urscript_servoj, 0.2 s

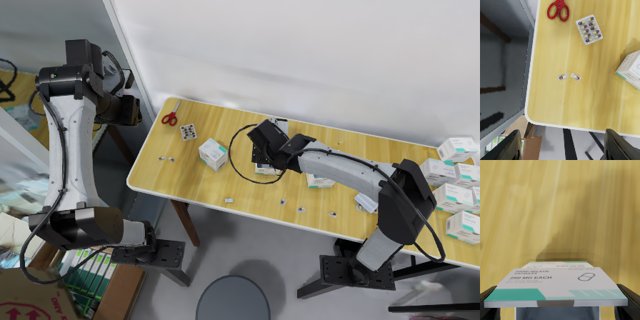R joints 52 99 73 -36 28 43, 318 -34 130, 62 4 -79, 3 -100 -2, 79. L joints 14 77 97 -84 6 12, 272 355 301, 44 -1 -90, 0 -100 2, 56. Camera -156 41 862, 51 2 -86, 9 -100 2
servoj([0.8998, 1.7366, 1.2738, -0.6228, 0.4807, 0.7529]) # right
rq_move(49) # right
servoj([0.2374, 1.3460, 1.6901, -1.4713, 0.1134, 0.2011]) # left
rq_move(109) # left

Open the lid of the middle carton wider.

servoj([0.8430, 1.8157, 1.4254, -0.8384, 0.3267, 0.7490]) # right
rq_move(65) # right
